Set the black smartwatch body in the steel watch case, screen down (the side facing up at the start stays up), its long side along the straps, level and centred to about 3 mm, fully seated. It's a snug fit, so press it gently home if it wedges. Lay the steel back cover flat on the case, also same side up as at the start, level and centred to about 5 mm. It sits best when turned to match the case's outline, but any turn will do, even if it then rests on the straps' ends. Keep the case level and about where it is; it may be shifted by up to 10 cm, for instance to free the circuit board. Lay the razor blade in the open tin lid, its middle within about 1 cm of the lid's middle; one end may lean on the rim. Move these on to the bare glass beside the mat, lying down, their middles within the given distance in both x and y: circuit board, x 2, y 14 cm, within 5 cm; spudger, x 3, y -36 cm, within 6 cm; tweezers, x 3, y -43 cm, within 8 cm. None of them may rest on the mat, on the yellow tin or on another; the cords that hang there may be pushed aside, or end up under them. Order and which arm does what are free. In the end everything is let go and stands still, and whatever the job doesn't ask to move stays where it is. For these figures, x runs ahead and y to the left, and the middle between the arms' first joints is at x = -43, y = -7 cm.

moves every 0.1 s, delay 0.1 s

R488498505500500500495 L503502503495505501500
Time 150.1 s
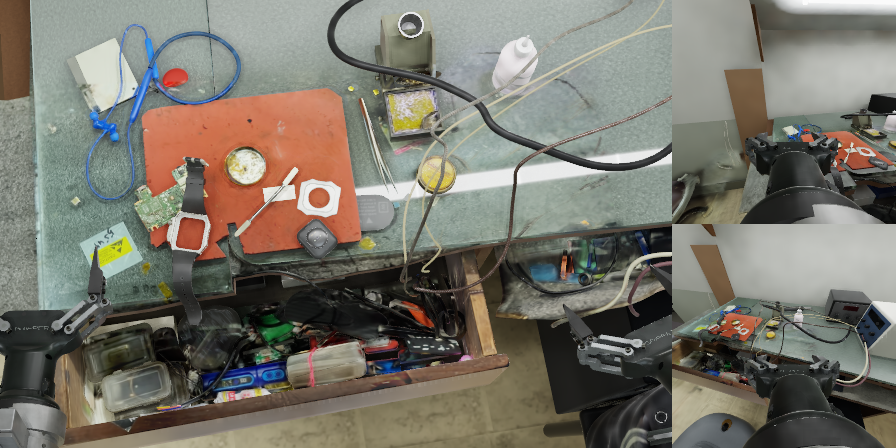C574 R570749305468559574592500540102e589706166 L426743321501523597600504498102e416720157

R477496509499500500495 L505504506490510502500
R456490517499499500485e523507520 L506500513485517503490
R444487524499499499488e577478540 L510502516480523504490
R433486523498497499481 L507500518480525505487e400473571
R431493519495497497487e602467603 L505505517479524505492e376422587
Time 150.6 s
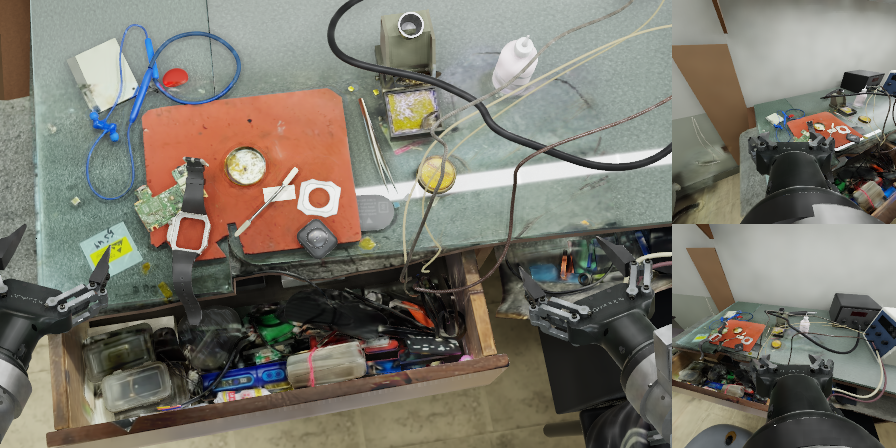C574 R549744316470560574593501537081e607702186 L434746326534553578592500460089e390710179

R429496516495491496482e581475620 L503515516478523511487
R431498514495486495488e558479626 L500522516479523517490
R447500510497475493487 L499526515480523519485e465398611
R461502509497469493492 L499531514477526522490e488390625
R471506509497468492489e515454576 L488533516475528527492e507373638
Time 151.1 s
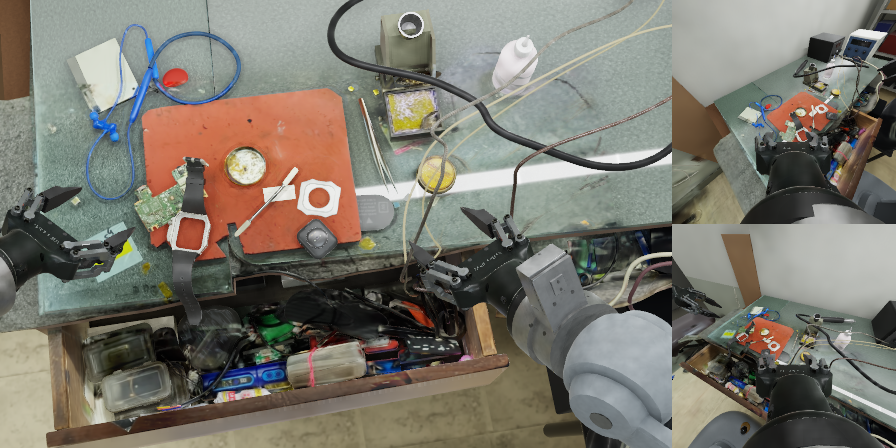C574 R520744319450569552572500570060e631689231 L447753330548572550574497433071e362681219

R472507508497468492492 L475535520473530532500e525368646
R470509509497467492489 L459532520475527534500e534371633
R466509510496463492492e483472582 L439525523479523536500e540374616
R466511514496459490489e471483586 L424514525486515534500e536385585
R467513518497457488492e460489590 L422503526492507528500e530405554
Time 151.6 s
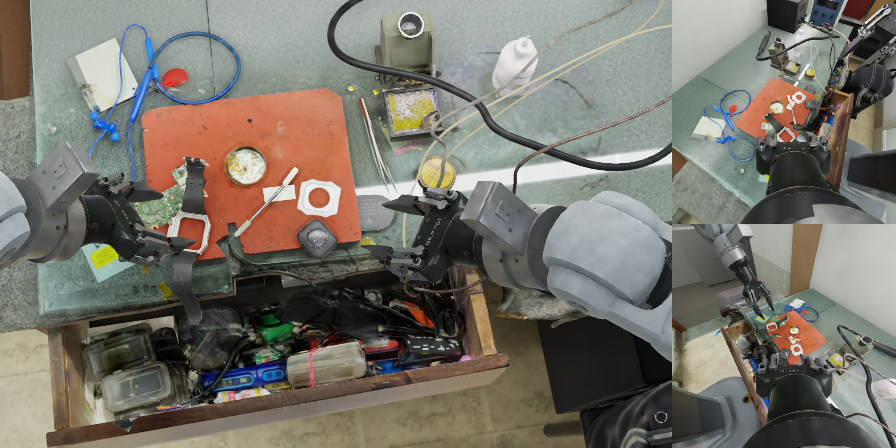C574 R506748319437577514523500597045e625677265 L450764330540590517552493415068e366661249

R472514526501461487489e451490585 L438496522497501518500e521434527
R474514528504466488492e448490572 L472496512500499506500
R476515527504469489489 L496504497
R476516527504469489493
R477517529505470489491 Le509482507
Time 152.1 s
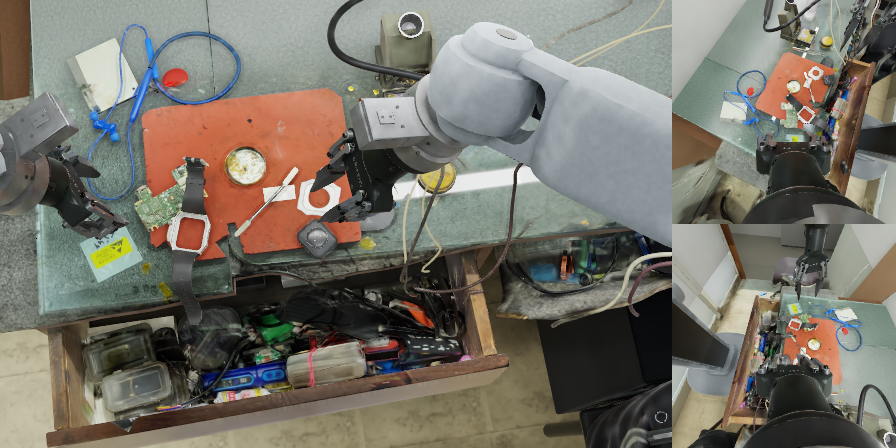C574 R495755330453587485464496593031e601674295 L438764333530594516553497415068e372643259

R477516529505470489494 Le511477509
R480515526504473490500 L496500501
R482513524504476491500 L498501500
R488510518503483493500 Le510482507
R492507513502489496500 Le513477509
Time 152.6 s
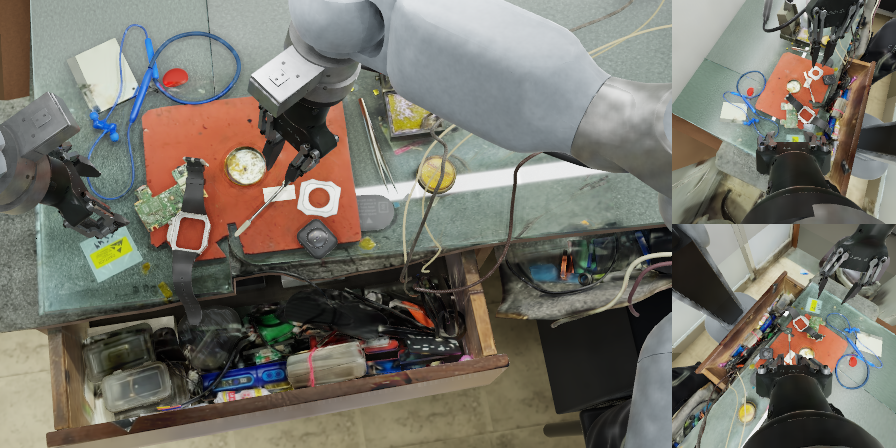C574 R484761342478594475424499565025e572669311 L439764333531594515552497415068e374638261

R498504508501495498500 L497499501
R501501504e494494502
R502500502e499494501
R501500502
hold
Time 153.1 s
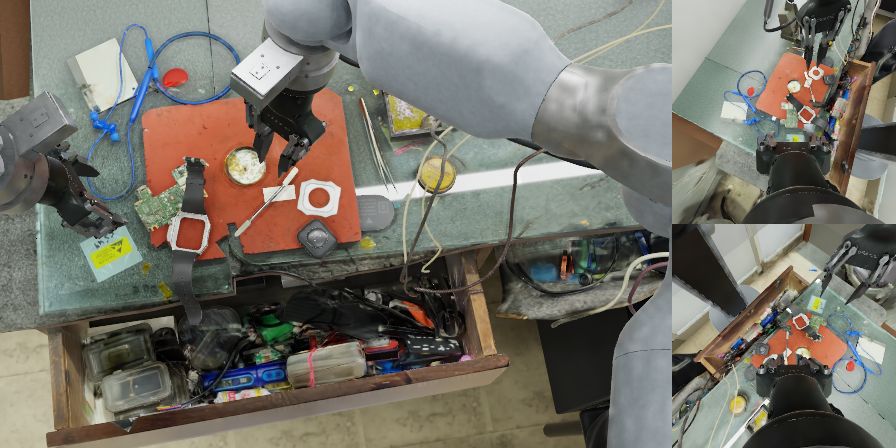C574 R484762344480595475422500563025e566668312 L438764334530594516553497415068e376635262

hold
hold
hold
hold
R496510493500503500500 L504512501
R493520486500506500500 L508524502
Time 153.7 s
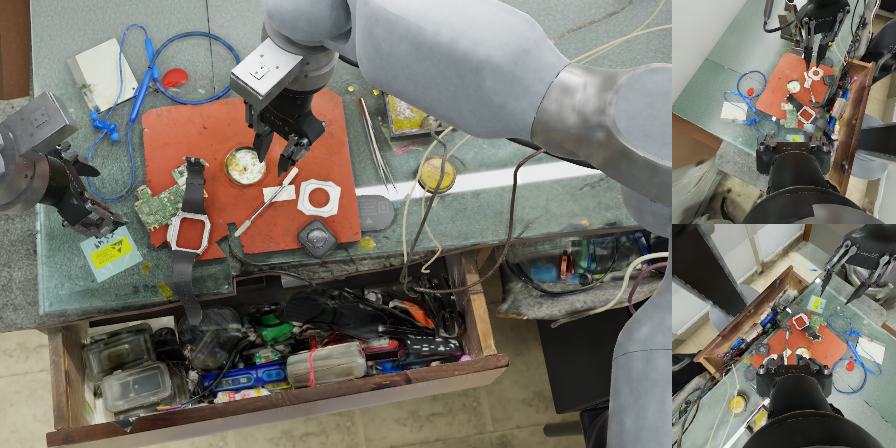C574 R483763344479595476424499564025e566670312 L439765334530594516552498415068e378635265

R493532480499505499493 L511535501500501500500
R493537482499503499493 L512537504e517515522
R493534486499501500495 L509532503e517512521
R494528490 L504526504
R497520495 L501519504
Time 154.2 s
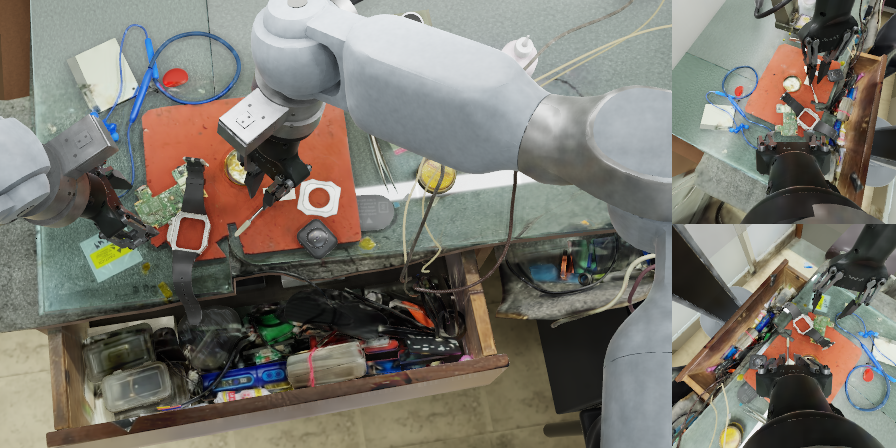C574 R479778337478595477427500568019e565676311 L444781335531594516551498414068e383641272

R498515495 L502514503
R500509497 L501506504
R500504498 L500504501
R500502499500500499481 L499504499500500501478
R501502499500500499481 L499504499500501501478
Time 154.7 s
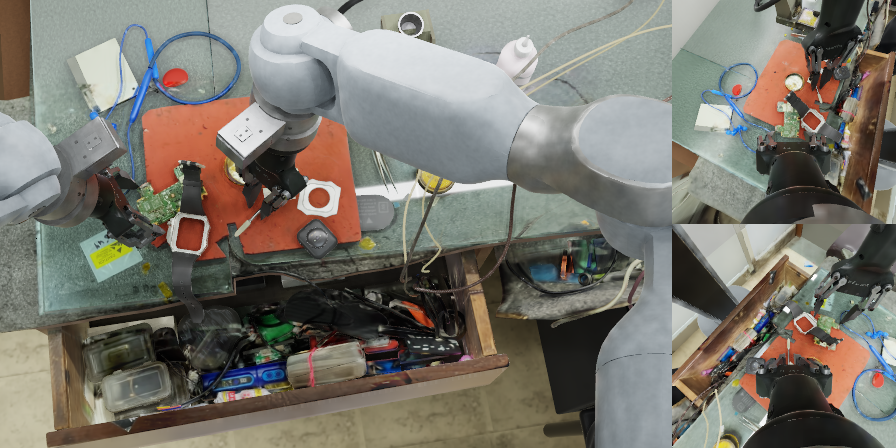C574 R478781336478595476427500568008e564678311 L446783336531594516551498414058e385644275

R501501499500500500491 L498504498499501501484
L495503497499500501493
L496503496
L497503495
L497503495
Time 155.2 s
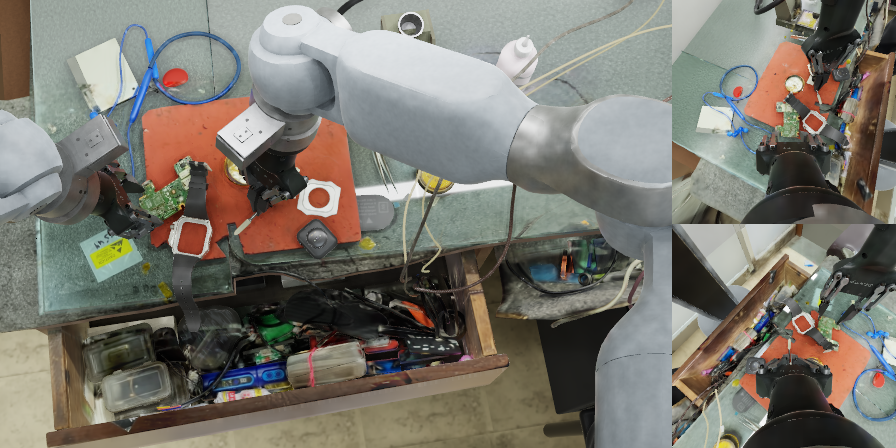C574 R479782336478595476427500568005e563678311 L446783337531594517551498414048e385644275

L497503496
L497504496
L497503496
L497503496
L498503497
L498503497
L498503497
L498503497
L498503497
L498503497
L498503497
L498503497
L498503497
L498503497
L499500499499500500509
L500497501499500500509
L501495503500500500516
L503493506501500500511
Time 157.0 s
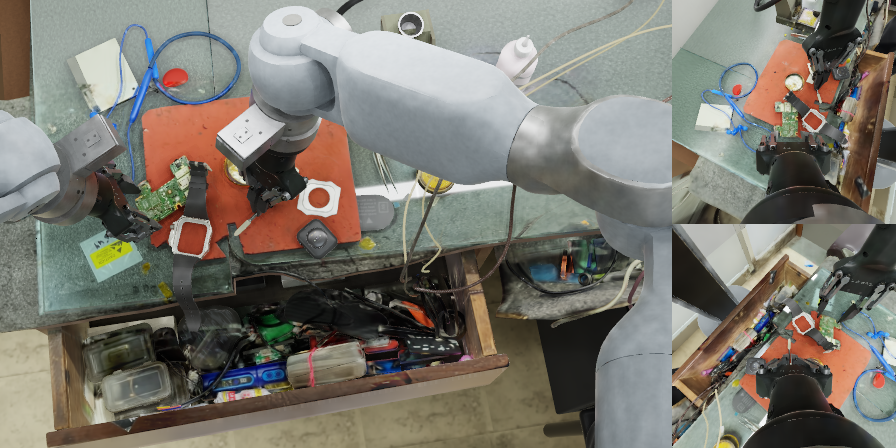C574 R479782336478595476427500568005e564678311 L445783336530594515552497414058e385643275

L504493506501501500507e507491504
L504494506e507492504
L503495506
L503496506
L503495506
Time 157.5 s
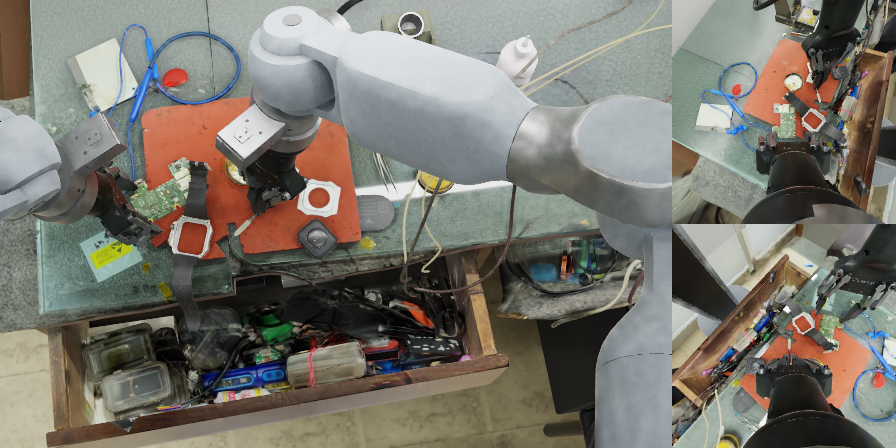C574 R479782336478595476427500568005e564678311 L445783336530594515551497414065e387642276

L504495506
L503496505
L503497503
L501498502
hold
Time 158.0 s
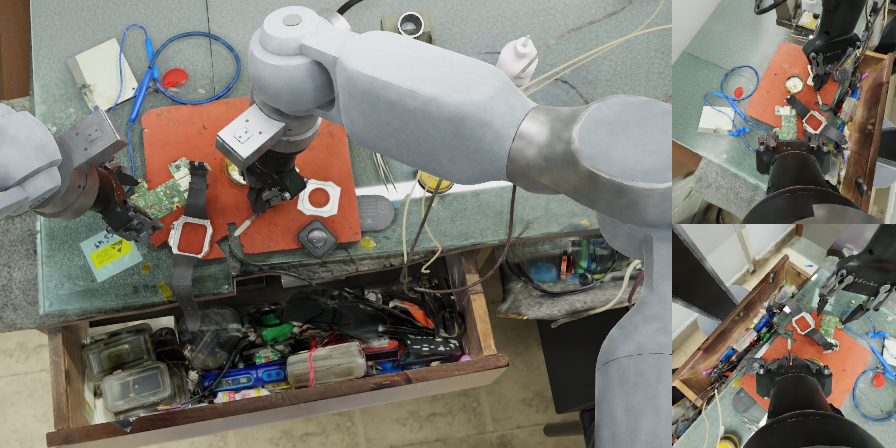C574 R479782336478595476427500568005e564678311 L446782337530594515551498414065e387641276

hold
hold
L506498502500500500482
L512497504500501500482
L511502505500501500486
L505507503500500500495
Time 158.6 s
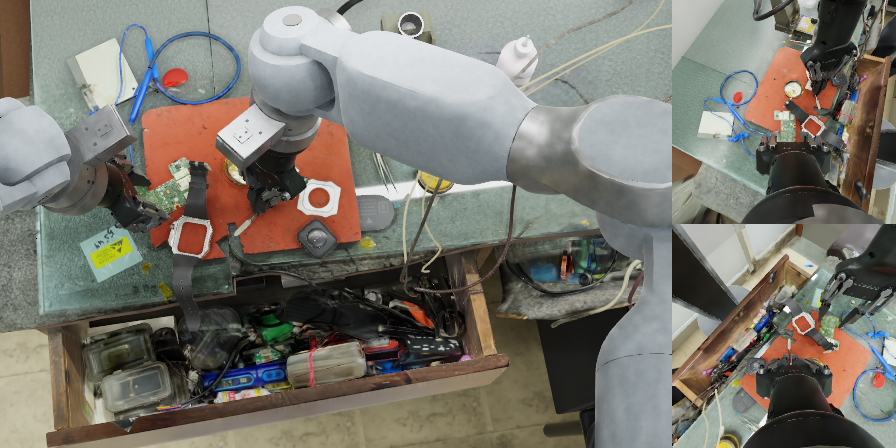C574 R479782336478595476427500568005e564678311 L449781339531594516550498413048e389641277

L502511500e509503508
L503511502e510502508
L499508500
L495507496
L495507495499500501481
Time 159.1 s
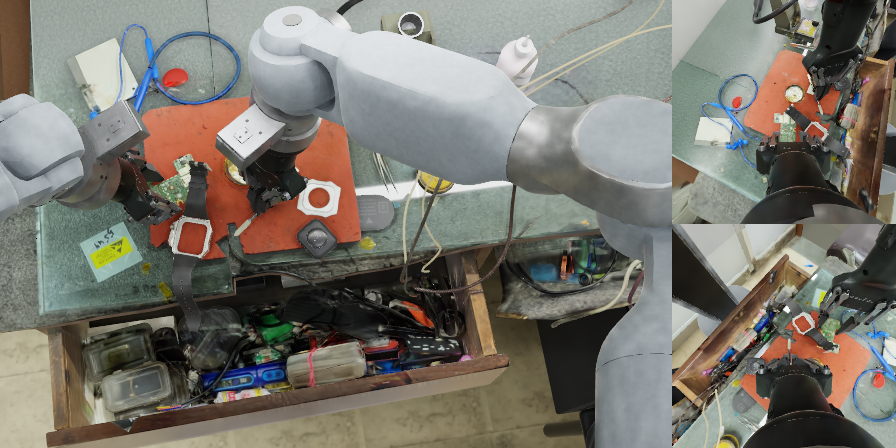C574 R479782336478595476427500568005e564678311 L452783341532593516550498413046e392642279

L495507495499500501481
L496507493498500501487
L495507492498500502495
L495507493
L495507493
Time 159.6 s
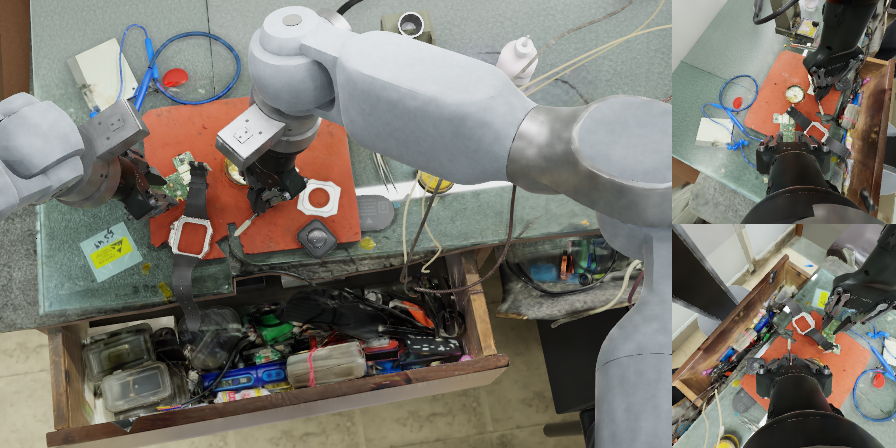C574 R479782336478595476427500568005e564679311 L452783341532593516550498413030e392642280

L495507493
L495507493
L495507493
L495507493
L495507493
L495507493
L495507493
L495507493
L495507493
L495507493
L495507493
L495507493
L495507493
L495507493
L496501496
L498496498
L492496499499501501519
L488496501500501500520
L483498502500501500531
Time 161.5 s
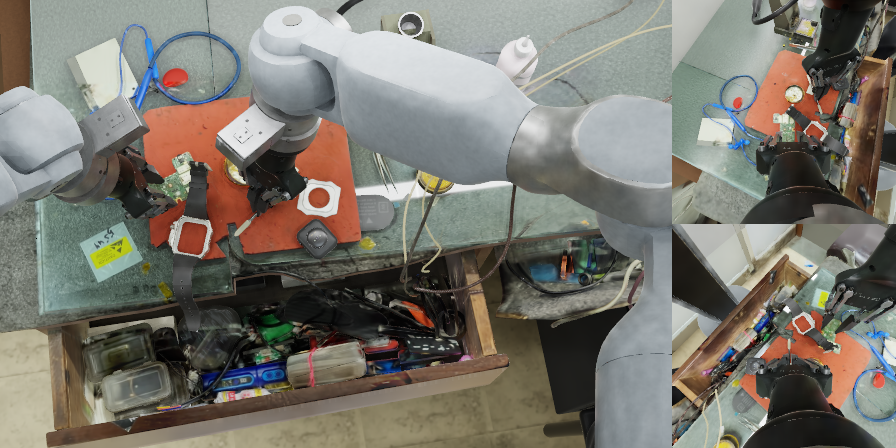C574 R479782336478595476427500568005e564679311 L450781341531594515549498413044e392641279

L483499502500501500521
L489500501500500501512
L494501500e502497501
L497501499
L498501499
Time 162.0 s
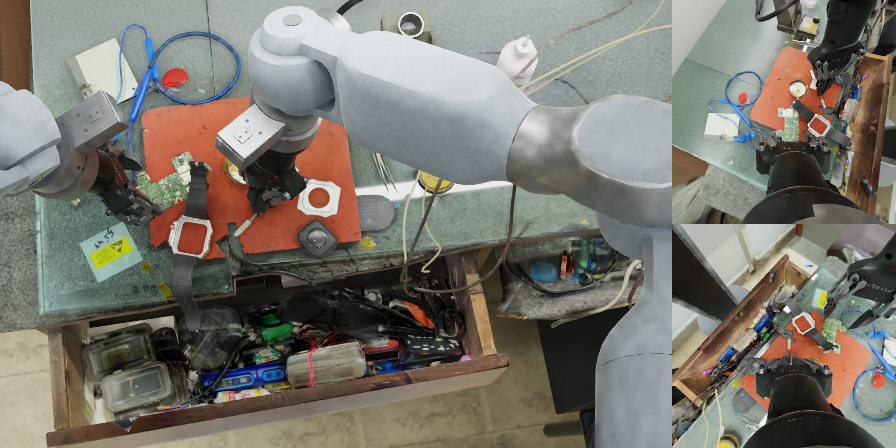C574 R479782336478595476427500568005e564679311 L446780341531594515548498412064e391640278

L498501499
L498501499
L498501499
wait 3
L499505501500502500500
L497509502500503500500
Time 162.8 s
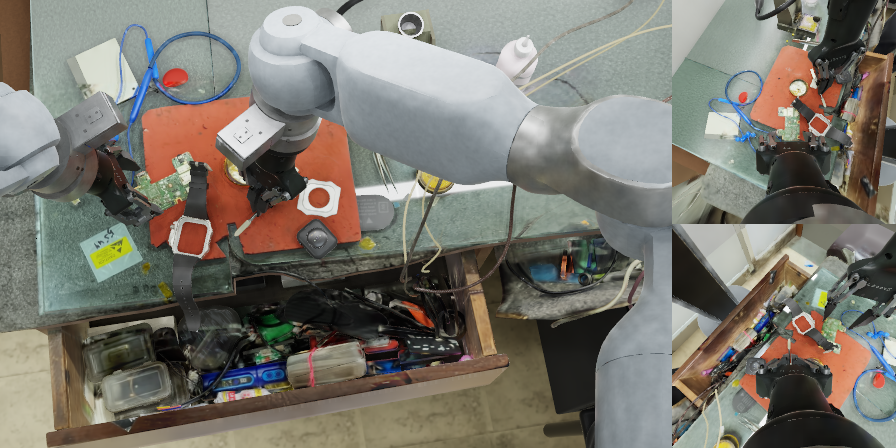C574 R479782336478595476427500568005e564679311 L445781342531594515547498412064e391640279

L498511501
L500510501
L501506501
L501503501
L500503499499500500484
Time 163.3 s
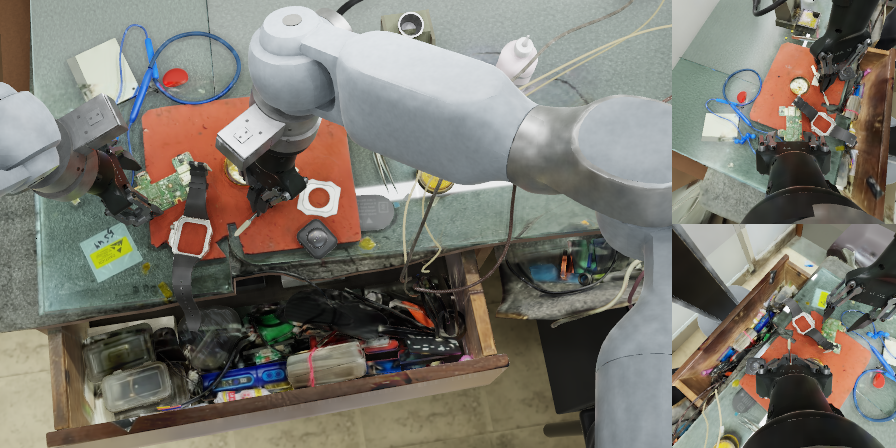C574 R479782336478595476427500568005e564679311 L445784342532594514546498411063e392642280

L500503499499500500484
L499504500500500500488
L499504500500500500492
L498504499500500501492
L498504499500500501492
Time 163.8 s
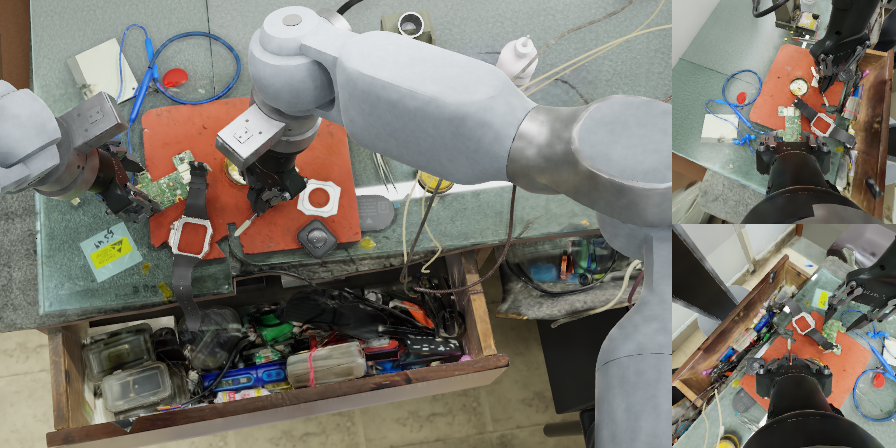C574 R479782336478595476427500568005e564678311 L446783342532594514546497411057e392641279

L498504499
L498504499
L498504499
L498504499
L498504499
L498504499
L498504499
L498504499
L498504499
L498504499
L498504499
L498504499
L498504499
R500491500 L495498499
R500481500 L492493500
R499475502 L479486493
R496475502 L471482486
R497484501 L476483486
R497492501 L487486488
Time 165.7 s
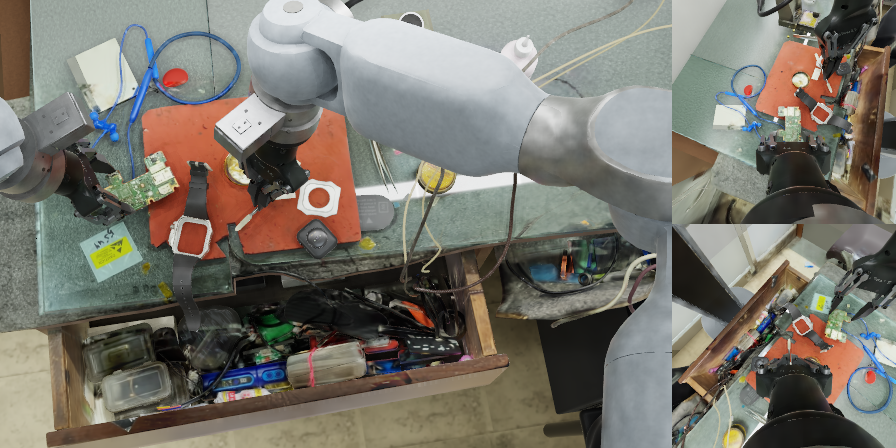C574 R479774336479595476427500568005e565675311 L436777339531594514546498411057e387637275

R498496501 L496491493e490497490
R498497501 L498498497e494502495
R498497501 L502500499
R497496501
R498497501
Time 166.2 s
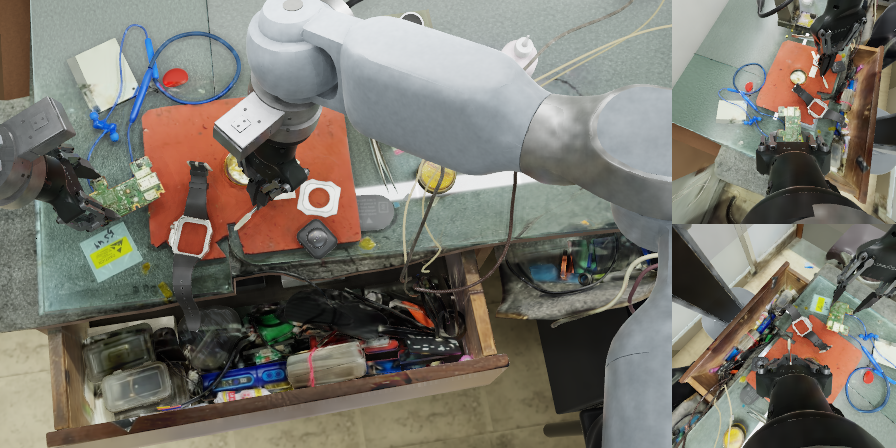C574 R479774335478595476427500568005e566674311 L434775337531594514546498411057e384635271

R499498501
hold
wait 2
R504496498500505500496 L491502487
R508492496500510500496 L483504475
R517485493500520500496 L473507459
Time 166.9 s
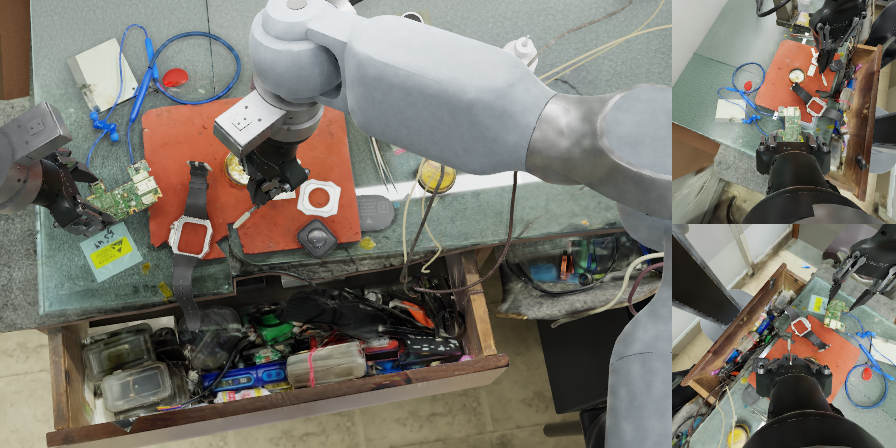C574 R481772335477595478432500574005e571673310 L431776333531594514546498411057e381635268

R523479489500528500496 L470507451
R528475486500531500496 L481515463e478508475
R527474484500532501496 L496521481e489516492
R527475483500532501496 L504518494
R533477486501531498496e515395491 L504514500
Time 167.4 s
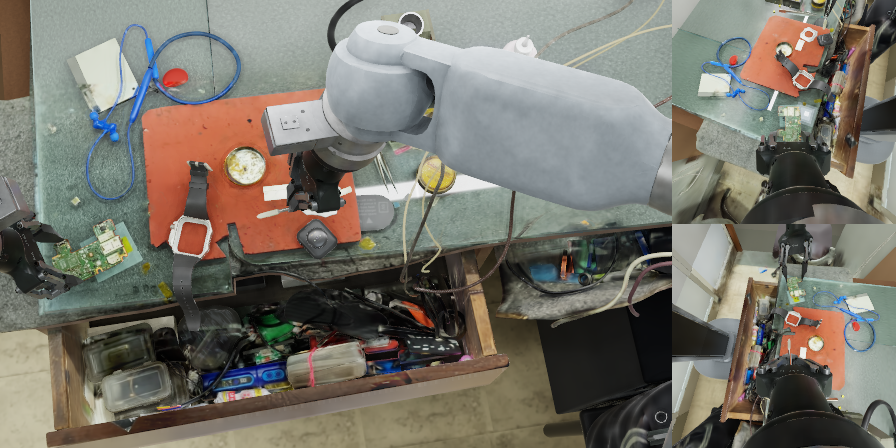C574 R490760328466594492482501598005e591662303 L423783318531594513546497411057e373637259

R541475489501536496496e508394484 L503507503
R549474488501541495496e514412474 L502501502
R551472486501543496496e523435468 L500500501
R550471483500543496496e531458464
R546475482499540497496e531474466
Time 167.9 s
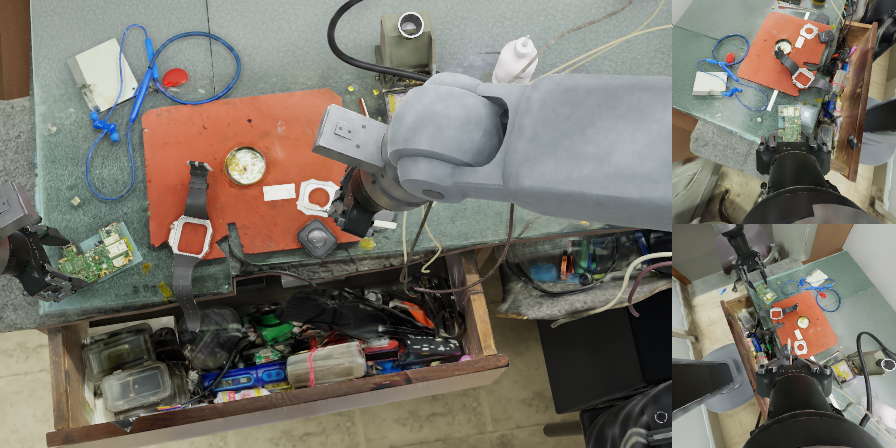C574 R506746322471595516550501587005e600630294 L424785319531594513546497411057e373639260

R539478484500536499496e525480470
R535485491500533499496
R534490497500532499496
R536496504500532500496
R537500506500533500496
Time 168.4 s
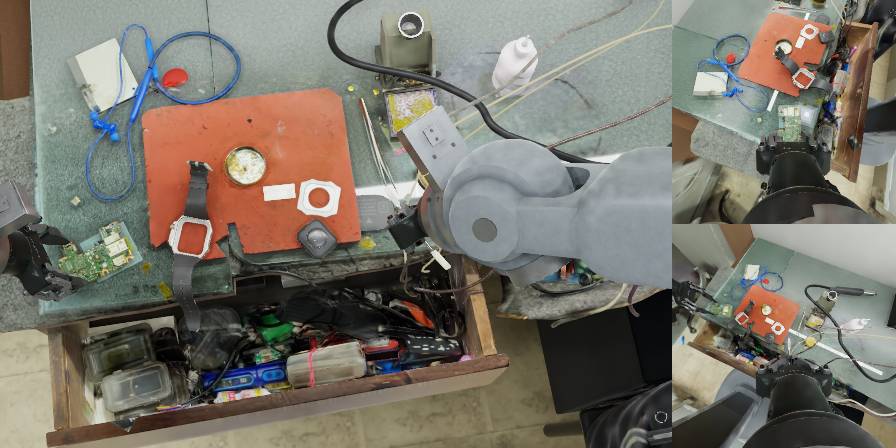C574 R521740321485595528589501546005e609625284 L424785319531594514546498411057e373639260

R537504509500533499496
R536506510500532499496
R533512512500533500496e511527501
R529517512500533500496e510535507
R521536516499519501496
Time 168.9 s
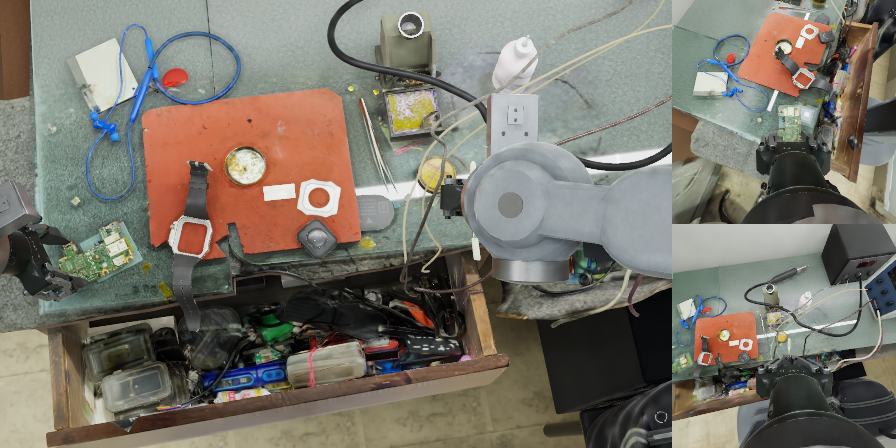C574 R537746330505594533599501483005e613634284 L424785319531594514546498411057e373639260

R516552523499504500496
R515561522e497541516
R510560520e495546516
R505551514
R504540511
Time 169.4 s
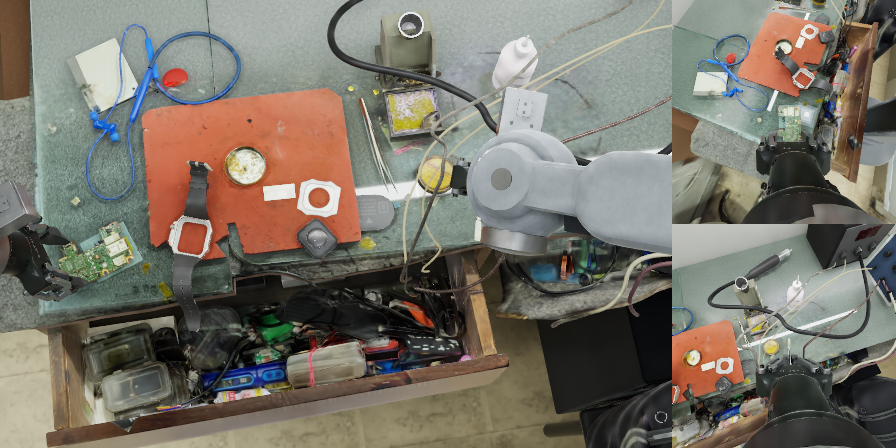C574 R541770340506595532598501481005e612648290 L424785319531594514546498411057e373639260

R504532510
R505530508e497525504
R504523505e500523501
R503517501
R501509501
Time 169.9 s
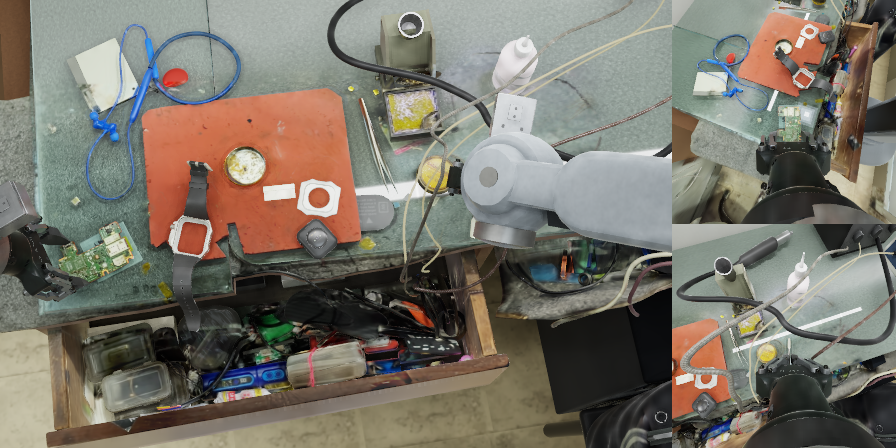C574 R543782344506595532598500481005e609657293 L424785319531594514546498411057e373639260

R500504500
hold
hold
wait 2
R500501499500500500514 L500500500500500500514
R500501499500500500512 L500500500500500500514
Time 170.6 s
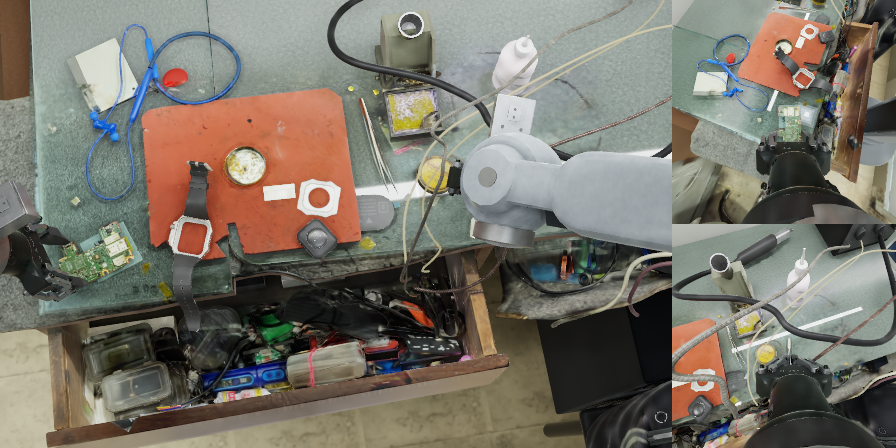C574 R543783344506595532598500481007e608658293 L424785319531594514546498411059e373639260

R500500499500500500509 L500500500500500500510
hold
hold
hold
hold
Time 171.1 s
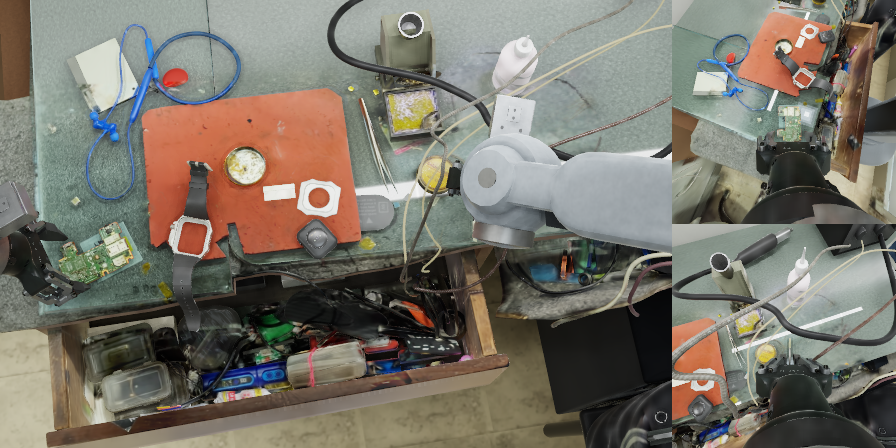C574 R542783344506595532598500481015e610657292 L424785319531594514546498411069e373638259

R500487496 L497490499
R499473491 L494481497
R493459485500493501500 L492472495
R490453479500486501500e525488474 L492470493
R489449473501477500500e530490466 L495476495
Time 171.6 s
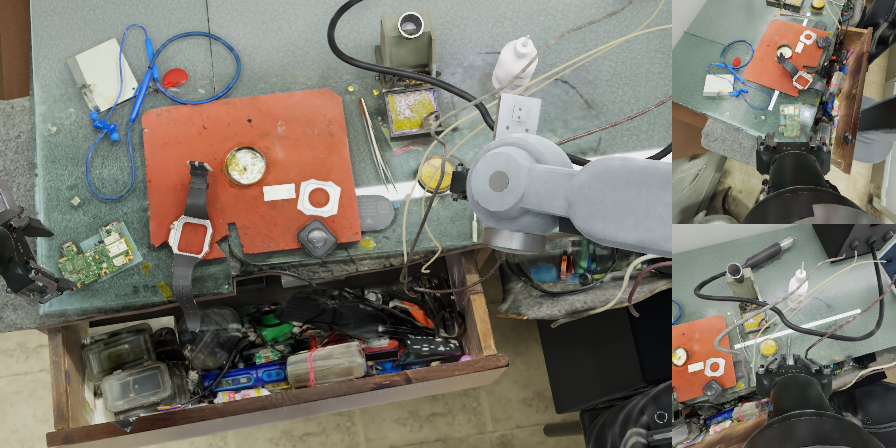C574 R542769338504595531600499491015e615653287 L420775318531594514546498411069e371635255

R485449468500469501500 L497484496e492496485
R478454469500467501505 L498493495e495500491
R473461474501467501505 L501496499
R460475481501467501505 L502499499
R451485488501467500500 L501500498
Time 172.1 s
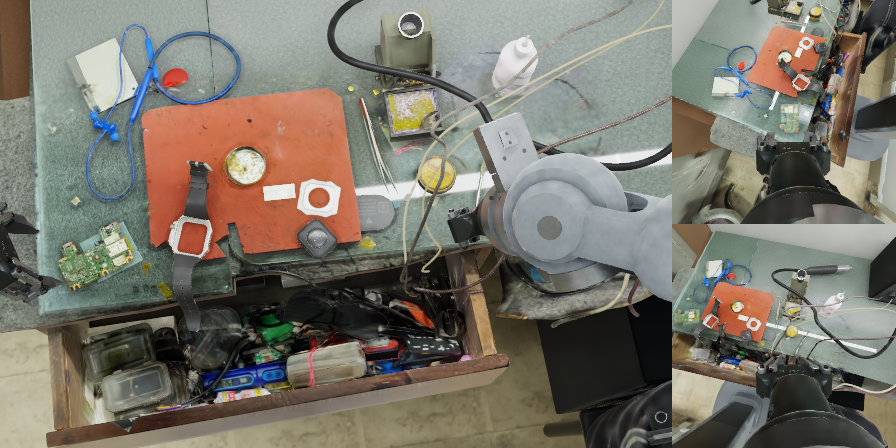C574 R528749321483595527584500554021e619645280 L419771317531594514546498411069e369632250

R446498497500466500500 L501500498
R446507506500467500500 L501500498
R456519519501468498505
R460526526501467498505e443485543
R463532531500468498505e439494541
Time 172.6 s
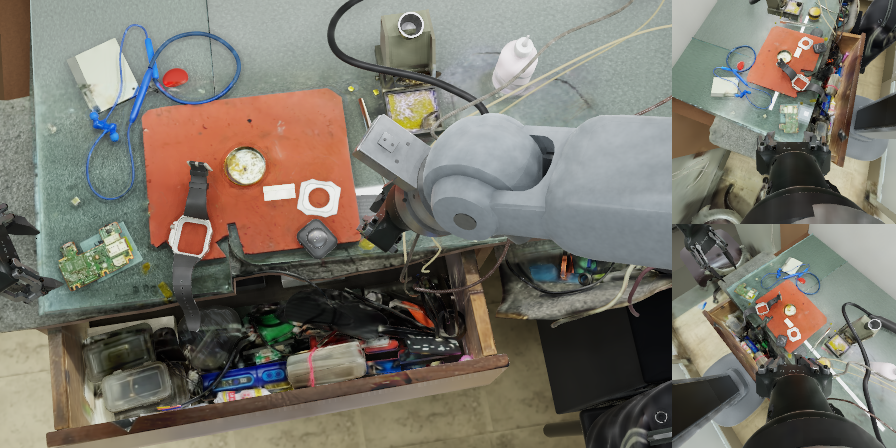C574 R503756326469594511536501593025e597638297 L419771317531594514546498411069e369632250

R463534534500469498500
R465532532501472499500
R467529529501474499500
R477521521500482499500e450505516
R484513517501489499500e464504510
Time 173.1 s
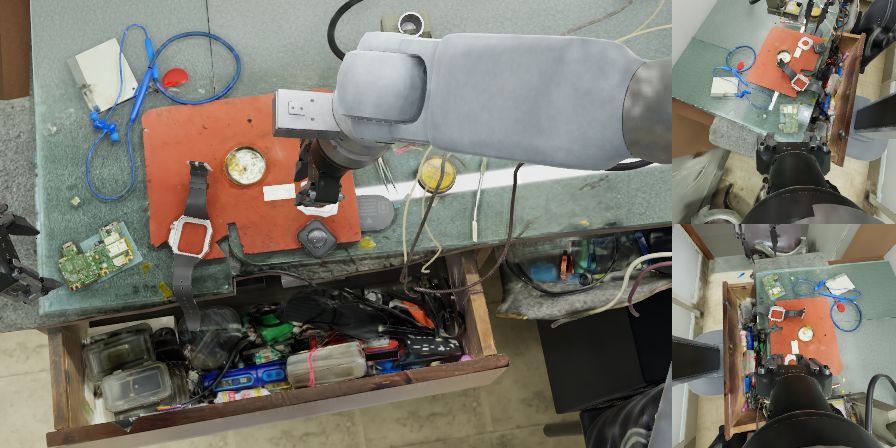C574 R487769338467594496490501600027e573639310 L419771317531594514546498411069e369632250

R495506510501495499500
R499502505
R501501501
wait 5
R500511502
R500522504
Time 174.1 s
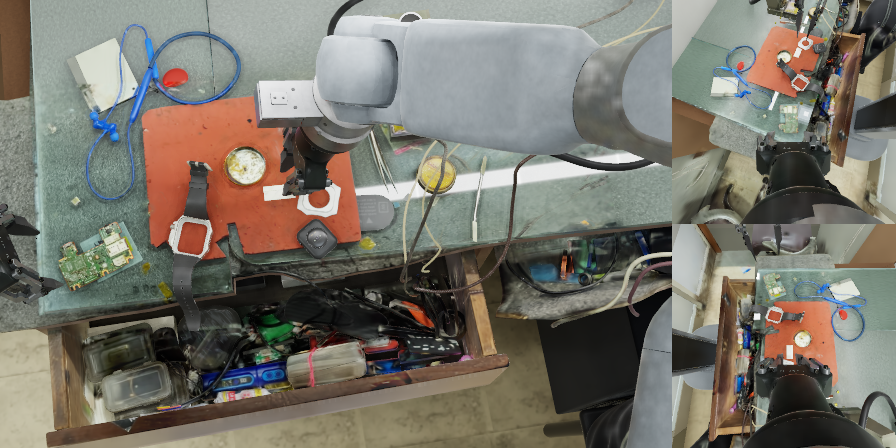C574 R486772340468595496488500599027e566642312 L419771317531594514546498411069e369632250

R499526502
R496524501
R495518500
R496513500e499516502
R498506501e502511501
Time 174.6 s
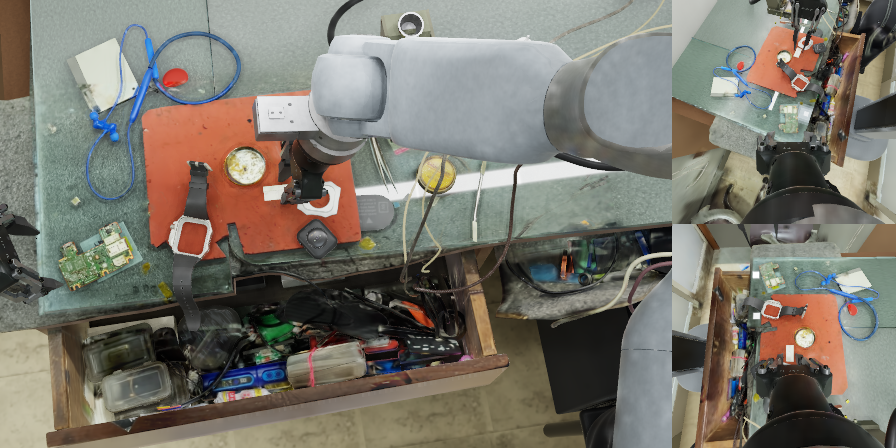C574 R485781341468595496487500599027e563648313 L419771317531594514546498411069e369632250

R499503500
R501503499500501499482
R501503499500501499482
R502503499500500499488
R502503499500500500494
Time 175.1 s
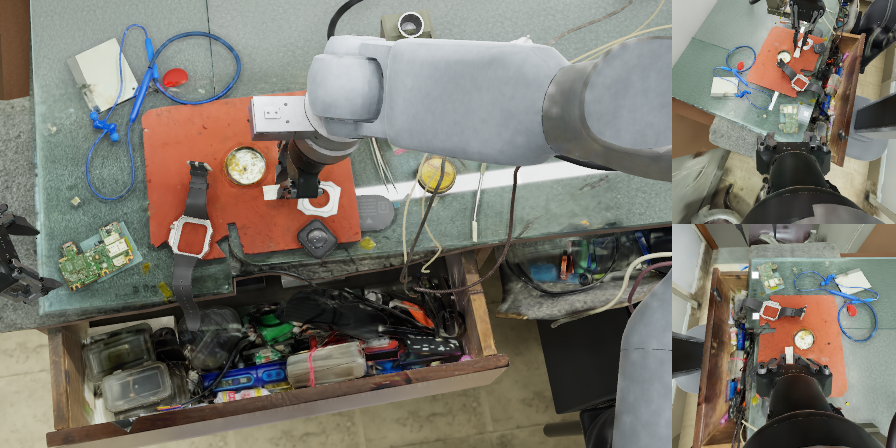C574 R484781341468595496488500599017e564650313 L419771317531594514546498411069e369632250

R502503499500500500494
R502503499500500499494
R502493499
R502484499
R500480500
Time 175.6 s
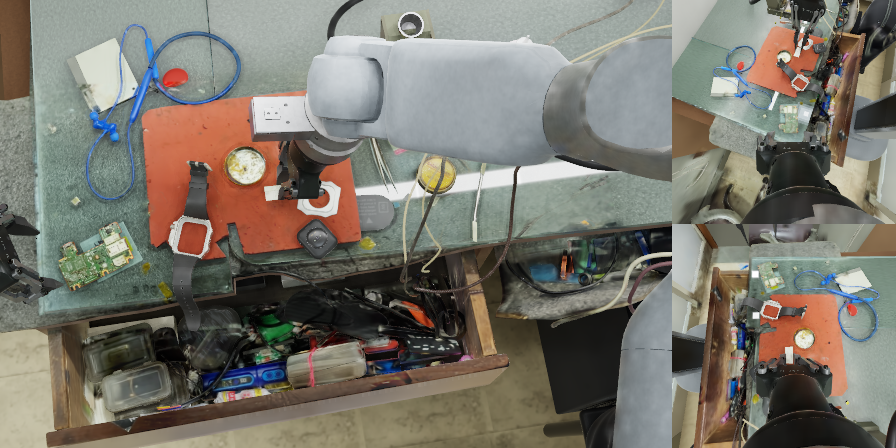C574 R485780340469595496488500599017e564649313 L419771317531594514546498411069e369632250

R498480501
R498488500
R498494500
R499497500
R499497500
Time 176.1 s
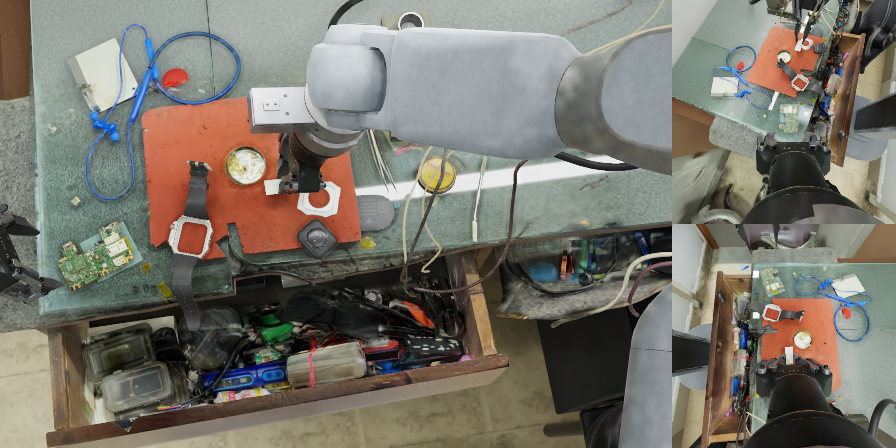C574 R485775341469595496488500599017e565645313 L419771317531594514546498411069e369632250

R499497500
R499498500
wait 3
R491497508
R482495516
R475498522
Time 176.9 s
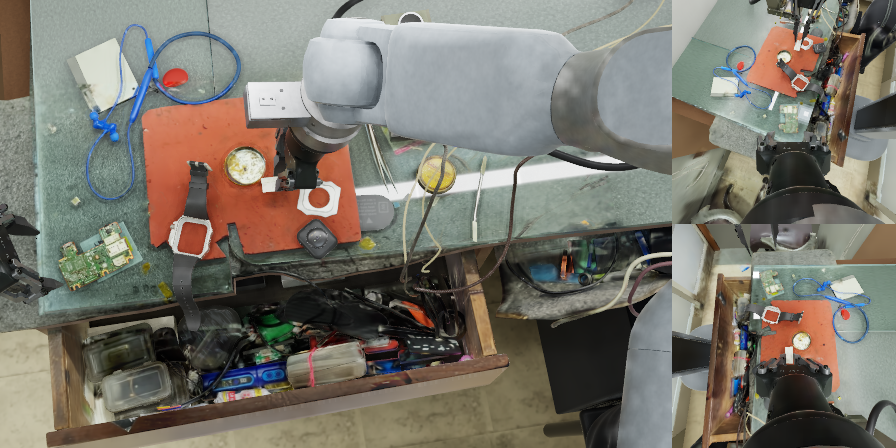C574 R482773343469595496488500599017e563647313 L419771317531594514546498411069e369632250

R476504522
R483513514e485523503
R489520506e493526502
R494520499
R496515499
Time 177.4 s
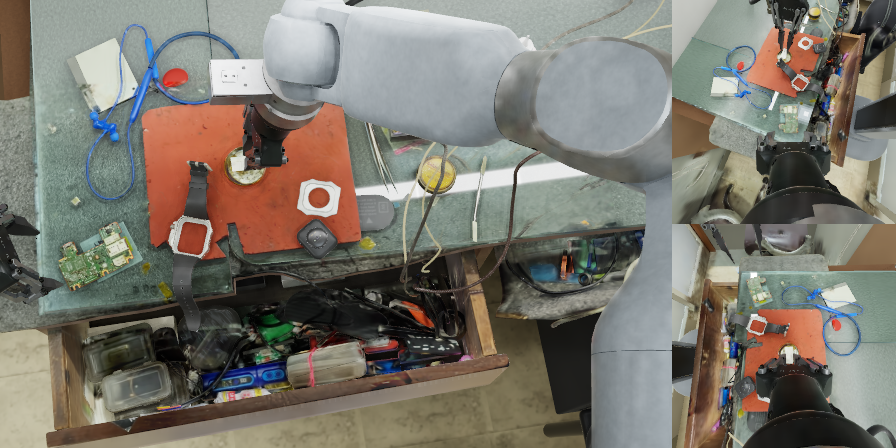C574 R474780348469595496488500599017e555653314 L419771317531594514546498411069e369632250

R497507501
R499503501
hold
hold
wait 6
R500501500500500501514
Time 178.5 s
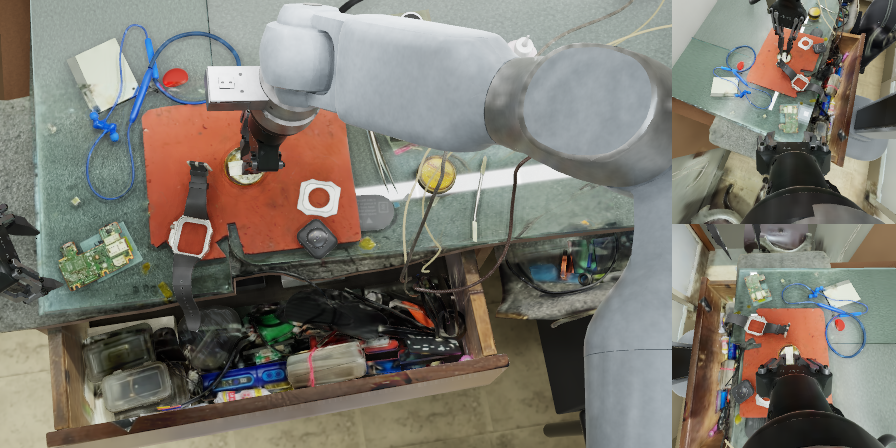C574 R473781349469595496488500599017e554656314 L419771317531594514546498411069e369632250

R500501500500500501509
R501500500499500500506
hold
hold
hold
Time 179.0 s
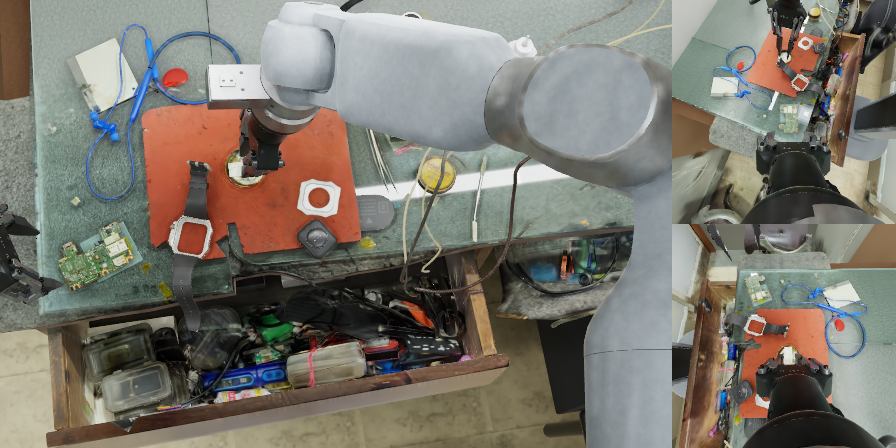C574 R473781349468595496488500599026e555655314 L419771317531594514546498411069e369632250

R504490499
R507479500
R514469503501506500500
R519464503500511500500
R525475500499522500500
